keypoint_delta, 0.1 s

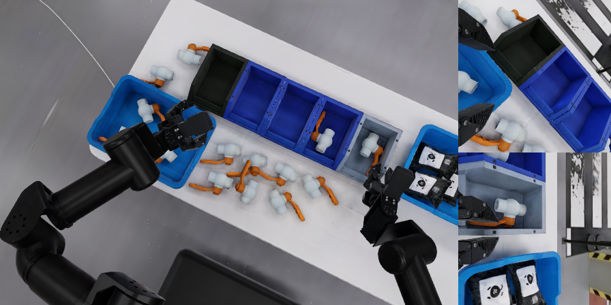R 434 1323 203, 31 71 63, 90 0 -43, 27. L -88 1287 341, 36 81 46, 41 31 -86, 84. Camera 1410, 0 98 19, 100 0 0

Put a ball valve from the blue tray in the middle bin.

R502515504504500498496500502 L477498487490508482521496499
